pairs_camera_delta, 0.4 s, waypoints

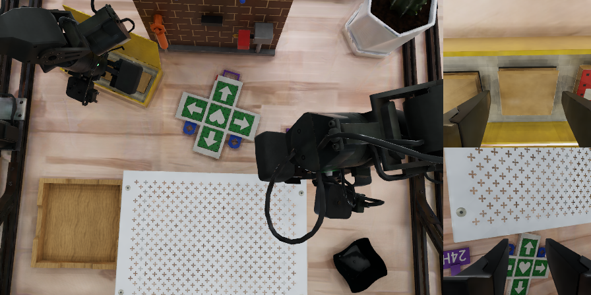R 99 40 525, -44 31 84, -89 -10 -44, 28. L -245 -172 748, 8 -5 100, -92 -39 5, 55. Camera 742, 0 -14 -99

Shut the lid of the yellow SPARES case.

R: position x=+1 y=+1 z=-1 rotation rx=-0.1 ry=+0.0 rz=-0.2 grip=-1 | L: position x=+0 y=+1 z=-6 rotation rx=+0.3 ry=+0.3 rz=+0.3 grip=-2
